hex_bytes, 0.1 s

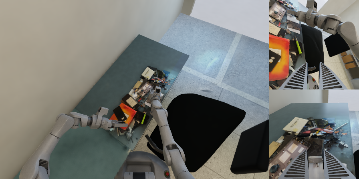R 160 1249 710, 9 61 79, 98 11 -19, 42. L -84 1094 353, 83 55 10, 51 -67 -54, 31. Camera 1279, -1 87 50, 100 1 0

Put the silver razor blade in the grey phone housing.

7ED7FC80F800800800A3B800800800800800800BC7
